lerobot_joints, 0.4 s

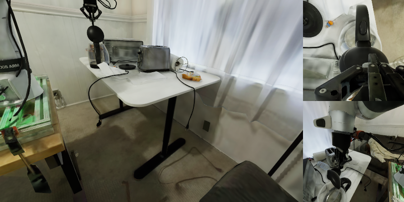R joints 27 -7 11 -128 9 130 -37, 409 353 301, 3 17 -98, -95 32 3, 1. Camera 117 -644 273, 56 67 -49, 78 -62 5
{"j1.pos": 26.8, "j2.pos": -7.0, "j3.pos": 11.4, "j4.pos": -128.2, "j5.pos": 8.9, "j6.pos": 129.8, "j7.pos": -37.2, "grip.pos": 1}

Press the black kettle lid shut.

{"j1.pos": 28.5, "j2.pos": 4.5, "j3.pos": 13.8, "j4.pos": -119.4, "j5.pos": 3.8, "j6.pos": 133.6, "j7.pos": -31.0, "grip.pos": 0}
